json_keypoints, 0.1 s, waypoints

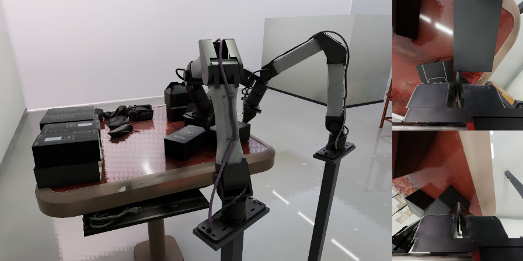R 340 -147 64, 37 15 -92, -64 -67 -37, 0. L 356 57 92, 7 -57 -82, -99 -13 1, 0. Camera -371 769 469, 70 -62 -36, -67 -74 -1
{"right": {"points": [296.5, -165.3, 174.5, 346.7, -140.4, 67.9, 333.9, -153.9, 60.6]}, "left": {"points": [347.8, 125.7, 190.0, 346.2, 55.8, 92.0, 366.0, 58.4, 91.8]}}

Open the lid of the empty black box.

{"right": {"points": [296.6, -165.2, 174.5, 346.9, -140.1, 68.1, 334.1, -153.6, 60.7]}, "left": {"points": [347.6, 121.2, 191.2, 345.2, 53.5, 91.7, 365.0, 55.9, 91.5]}}
